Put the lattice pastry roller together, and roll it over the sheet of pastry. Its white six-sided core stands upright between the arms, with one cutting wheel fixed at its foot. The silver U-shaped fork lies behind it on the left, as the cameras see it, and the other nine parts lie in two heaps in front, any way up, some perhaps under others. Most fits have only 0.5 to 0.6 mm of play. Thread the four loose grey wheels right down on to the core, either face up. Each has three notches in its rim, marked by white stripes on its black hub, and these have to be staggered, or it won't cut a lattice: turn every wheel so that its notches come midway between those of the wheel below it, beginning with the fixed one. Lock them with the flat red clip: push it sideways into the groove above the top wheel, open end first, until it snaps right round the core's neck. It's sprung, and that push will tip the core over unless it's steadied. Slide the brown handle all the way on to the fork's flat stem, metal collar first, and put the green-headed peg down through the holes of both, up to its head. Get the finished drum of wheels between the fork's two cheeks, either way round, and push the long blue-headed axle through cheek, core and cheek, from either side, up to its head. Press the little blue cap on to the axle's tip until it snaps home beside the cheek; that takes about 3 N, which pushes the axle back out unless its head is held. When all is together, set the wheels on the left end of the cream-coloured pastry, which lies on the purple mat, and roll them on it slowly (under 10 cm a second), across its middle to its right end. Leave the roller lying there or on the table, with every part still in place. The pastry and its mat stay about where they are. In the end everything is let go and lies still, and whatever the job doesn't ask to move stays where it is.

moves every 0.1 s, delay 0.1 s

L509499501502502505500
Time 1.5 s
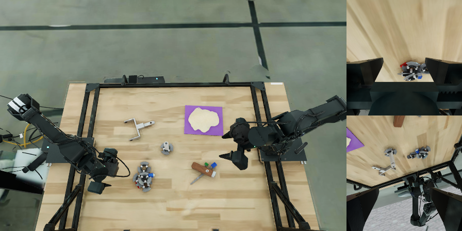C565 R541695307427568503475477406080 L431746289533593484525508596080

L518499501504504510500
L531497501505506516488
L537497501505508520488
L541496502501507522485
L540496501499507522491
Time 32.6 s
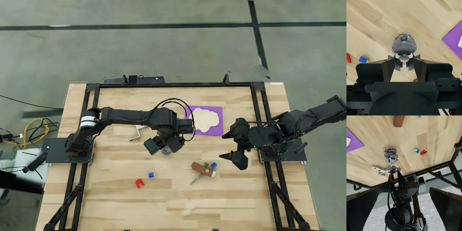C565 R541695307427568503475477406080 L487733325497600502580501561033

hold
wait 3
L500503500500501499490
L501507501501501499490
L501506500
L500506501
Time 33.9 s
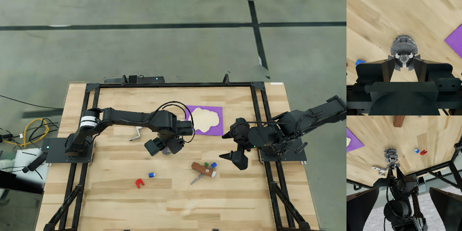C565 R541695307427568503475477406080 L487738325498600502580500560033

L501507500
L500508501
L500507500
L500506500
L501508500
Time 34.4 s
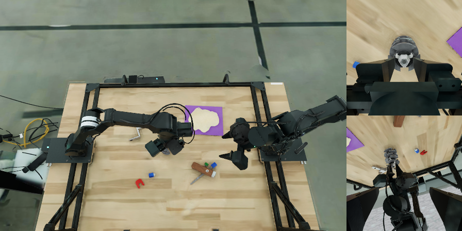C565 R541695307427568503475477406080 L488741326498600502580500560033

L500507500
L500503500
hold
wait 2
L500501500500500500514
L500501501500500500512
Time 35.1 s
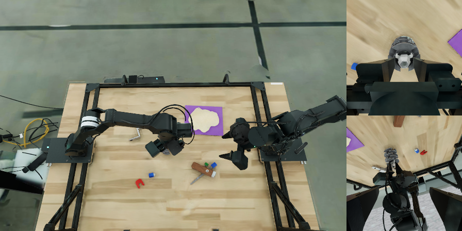C565 R541695307427568503475477406080 L488743326498600502580500560034

R493506503500499502500 L500490500501500500510
R486512505500497504500 L500478500
R477520509500495507500 L487479484498501499500
R471524511500494509500 L472487467496502498500
R469527512501493511500 L468501461495502497500
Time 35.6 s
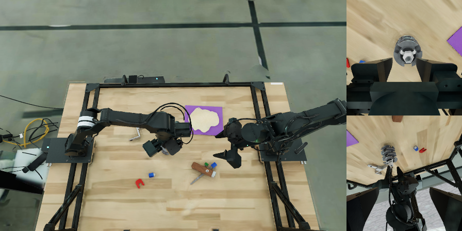C565 R534701310422563499481475405080 L484737322498600502581500559044

R469527512502493511500 L470510463494502497500
R469527513503494512500 L467517461494502497500
R469527513504494512500 L465518457494502497500
R469527513505494513500 L463519455494502497500
R469526512506495513500 L463519455494502497500
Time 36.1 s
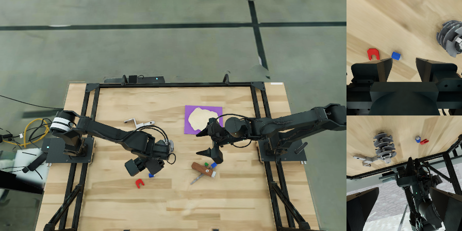C565 R518715316412546492497477403080 L468743301504600493583501556044

R470527512507495514500 L467520461495502497500
R470526512508495514500 L473521466495502497500
R470526513509496514500 L486519482497501498500
R469526512510496514500 L495517493
R473527511510497512500 L500508500
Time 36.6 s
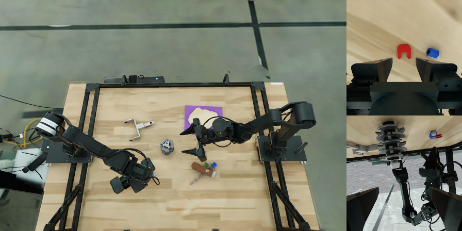C565 R503729322404525489509490401080 L455753286508599486584501554044

R477526509509498511500 L500503500
R488522505505499506500
R496517502
R500510500
R500504500
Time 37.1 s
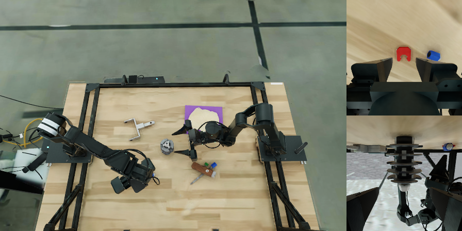C565 R495739325402514488512501401080 L455755286508599486584501554044

hold
hold
R496501500 L501504499
R492502500 L501509498
R488505500 L501514498
R486507499 L501516498
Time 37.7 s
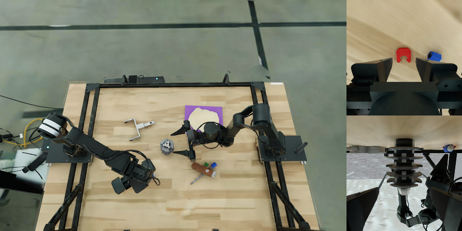C565 R493740325402514487513501401080 L456757286508599486584501554044

R486506499 L501514499
R488505498 L501510500
R488504499 L500505500
R488504499
R490504499
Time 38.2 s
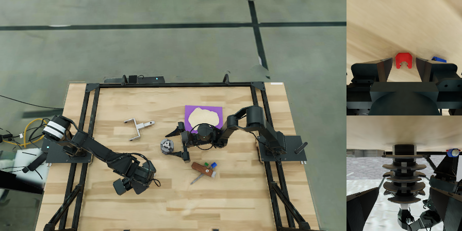C565 R487743324402514487513501401080 L456762285508599486584501554044

R493504499
R496502500
hold
R500501500499500499460 L500500500500500501460
R500500500499500500460 L500500500500501501460
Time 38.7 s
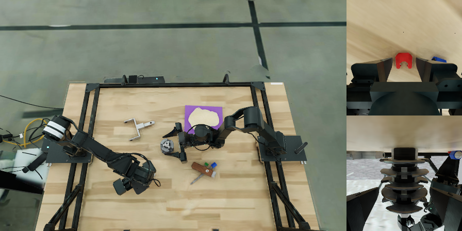C565 R484744324402514487513501401074 L456762285508599486584501554038

R500500500500500500460 L500500500500500500470
R500500501500500500460 L500499499500500500470
R500500500500500500460 L500500500500500500470
R500500500500500500460
hold
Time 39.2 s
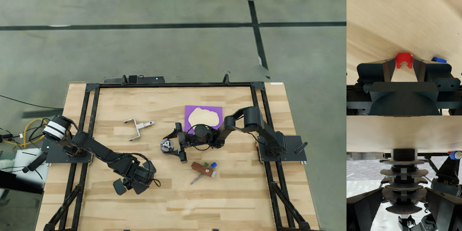C565 R484744324402515487513500401063 L456762285507599486584501554031

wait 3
L500494501
L501487502
L510480520500486500490
L519477538500471501490
L524477549500462500490
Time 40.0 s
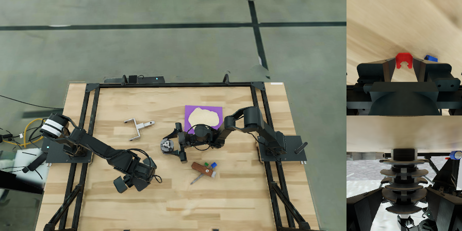C565 R484744324402515487513500401063 L458756290508599487578502563031

L524477550500462500490
L524477551500462500490
L524476551500462500490
L523478548499463499490
L523480545499463498490
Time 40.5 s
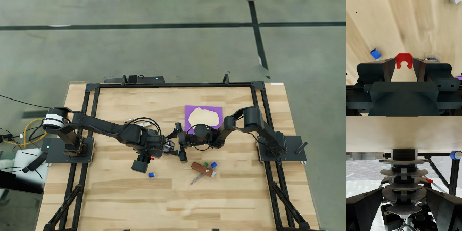C565 R484744324402515487513500401063 L470745314514599496522501598031

L519490528499478499490
L517499512500493500490
L509503502
L503501500
hold
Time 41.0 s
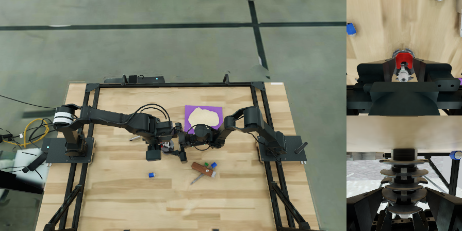C565 R484744324402515487513500401063 L477742324515599500496500600031

hold
L503499500
L507498500
L510498500
L510499499
L509500500
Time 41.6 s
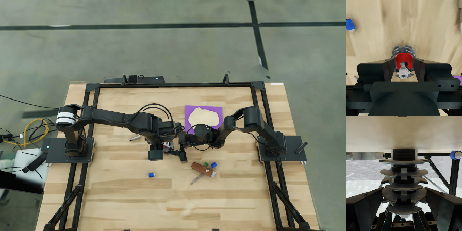C565 R484744324402515487513500401063 L480742325515599500496500600031

L509499500
L509499500
L509499500
L509499500
L510499501
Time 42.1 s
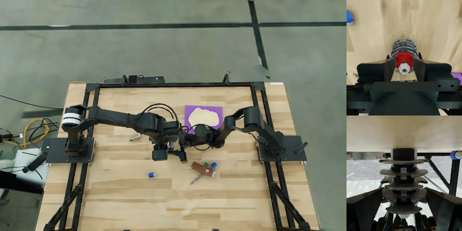C565 R484744324402514488513500401063 L484742324515599500496501600031

L510499501
L509499500501500499490
L507499500
L505499500
L500500500500500500490
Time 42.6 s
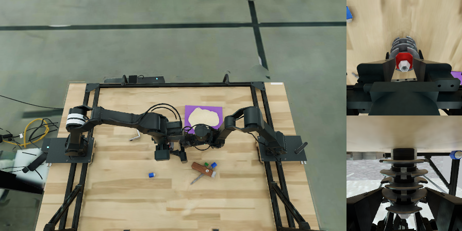C565 R485744324402514487513500401063 L486742325513599500496500600031

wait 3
L502500500500500499514
L502500500500500499512
R499494499 L500493500500500499510
R501489499 L495485500
R505490498501501491490 L484480500
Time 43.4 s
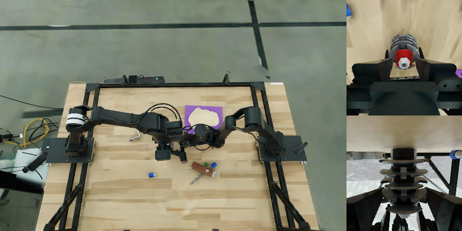C565 R484743324402515487513500401063 L486740325514599500496500600042

R509495498502501482490 L475479500
R512503497503501476490 L464495514499496494489
R514507497503500476490 L458510526499491487489
R511506497504500476490 L455519535500488483482
R509506497505499475490 L455519536501489482488
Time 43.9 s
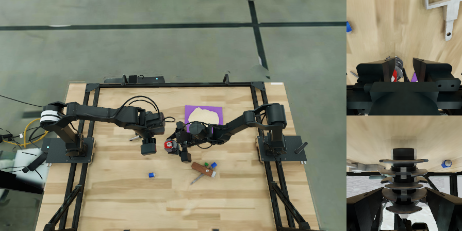C565 R490744322412547490512501401063 L471738331526597502488501599030

R508505498505499475490 L454520537502489482482
R509505498505498475490 L454520537504489483488
R510505498505498475490 L459521533506490485485
R511506498505497475490 L464522529506492487491
R513507498506497475490 L480520516503496493500
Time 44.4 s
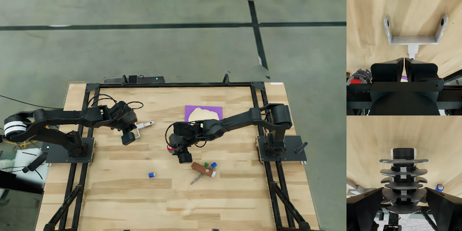C565 R495746322441580494516504401063 L449748348550585516469501595001

R512507498506496475490 L494518505
R512507498506495475490 L501509499
R513507498506495474490 L499504500
R513506498506494474490
R511505498505494475490
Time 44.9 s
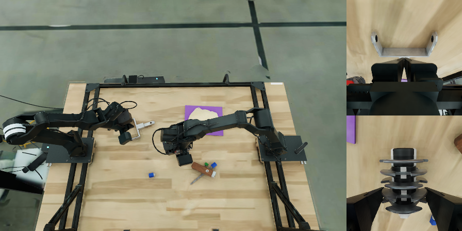C565 R502750321481598500527505404063 L446753351554582518467501595000

R510504498505494475490
R509504498505493475490
R509509499503495484490
R508514498501498494490
R504511499
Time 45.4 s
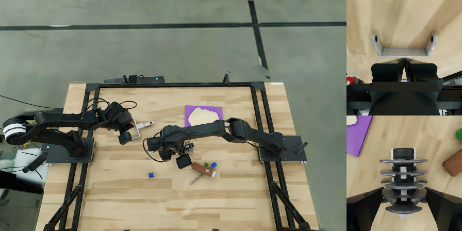C565 R507753320517598507537501407063 L446753351554582518467501595000

R501504500
hold
hold
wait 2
R501501500
R501502500
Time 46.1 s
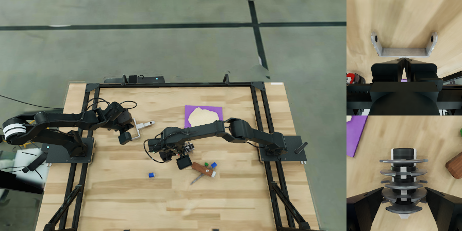C565 R507755320516598507537501407063 L446753351554582518467501595000

R500503500501499500490
R499502500
hold
hold
hold
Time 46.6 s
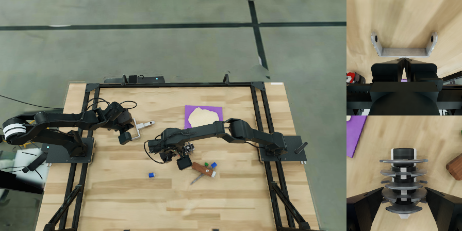C565 R507756320516598508538502407063 L446753351554582518467501595000

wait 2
R500501500500500500516
R500500500500500500516
R500493500500500500514
R499486500
R499477499
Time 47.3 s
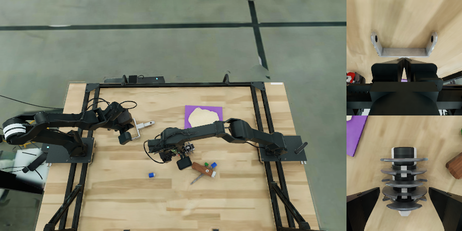C565 R507754320516598508538502407078 L446753351554582518467501595000

R499471497
R509472489500513501491
R519475481500526502491
R525484475500533502485
R527490474500533502489
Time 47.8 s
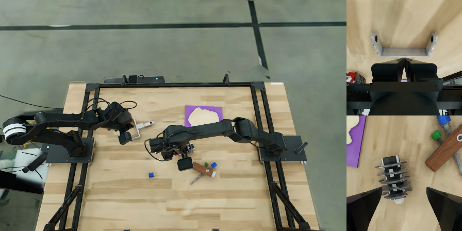C565 R511742315516598506516503401068 L446753351554582518467501595000

R528502473500534501484
R528512473499534500489
R523520477499528499488
R517523482499522499493
R509520491500512500500
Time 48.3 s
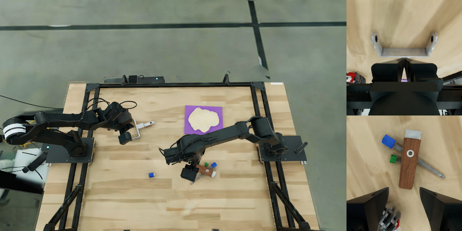C565 R524745302517599498463505407047 L446753351554582518467501595000

R503516497500504500500
R500508500
R500503500
hold
hold
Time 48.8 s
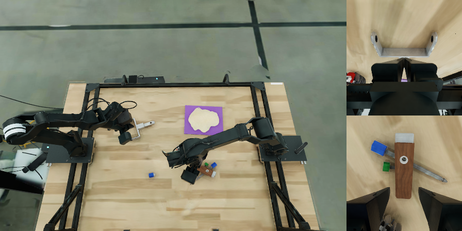C565 R525750301516599497457504410045 L446753351554582518467501595000

hold
R500503500
R501507500
R501511500499500501500
R501513500
R501513500
R501511500
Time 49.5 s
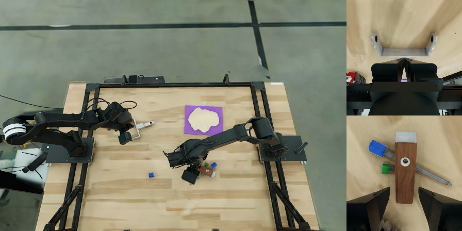C565 R525754301516599497457504410045 L446753351554582518467501595000

R501510500
R500508499
R501504500
hold
R500500500500500500460
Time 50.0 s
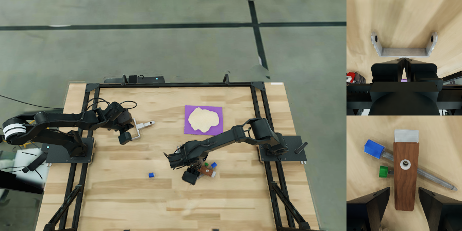C565 R526758301516599497457504410045 L446753351554582518467501595000

R499499499500500500460
R500500500500500500469
R500500500500500500470
R500500500500500500470
R499499500500500500470
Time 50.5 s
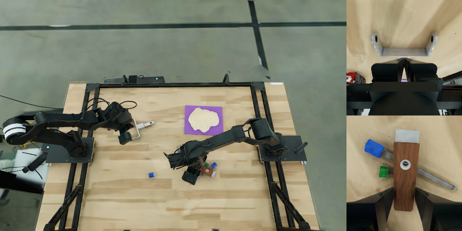C565 R526758301516599497457504410031 L446753351554582518467501595000

hold
hold
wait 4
R501494500
R501487500
R501479499500503500490
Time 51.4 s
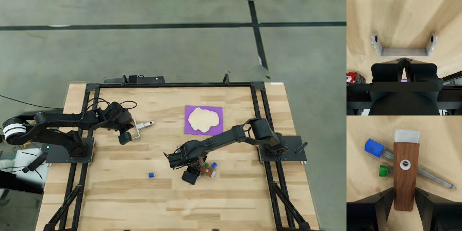C565 R526757301516599497457504410031 L446753351554582518467501595000

R502476498501506501490
R511486493503519501490
R518497488506531502490
R517503489506537501490
R511502492506537502490
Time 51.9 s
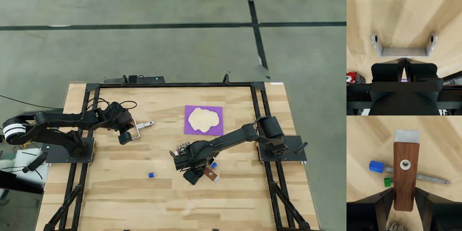C565 R531750298514599498432508427031 L446753351554582518467501595000

R509501493505536503490
R510502492505537503490
R512503491504537503490
R513503492503537503490
R513503491502537503490
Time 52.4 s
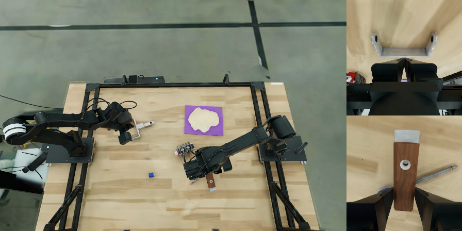C565 R536752295509600501402509483031 L446753351554582518467501595000

R513503491502538503490
R513504491502537503490
R512503491501537504490
R512504492500536504490
R511505492500534503490
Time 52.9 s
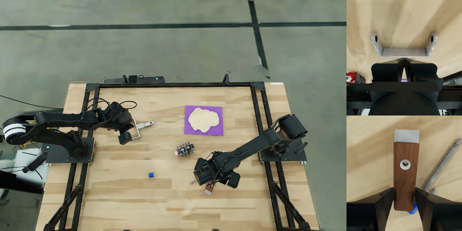C565 R543753291504600502411502546031 L446753351554582518467501595000

R507510495500520502490
R504514497500507501490
R501509499
R500503499
hold
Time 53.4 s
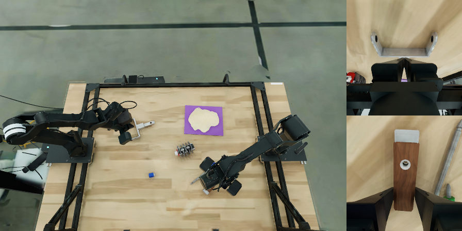C565 R545758290501600502425500566031 L446753351554582518467501595000

hold
R500501500499500499490
R499502500499499498490
R498503500498499497490
R499504499498499497490
R500504499498500497490
R500504499498499497490
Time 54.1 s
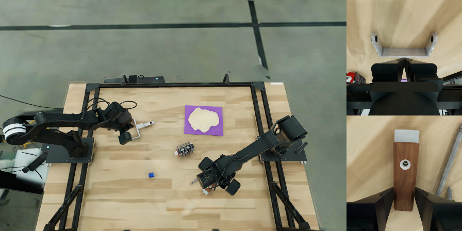C565 R545759290505600500424504565031 L446753351554582518467501595000

R499502500
hold
hold
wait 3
R500500500500500500516
R500500500500500500516
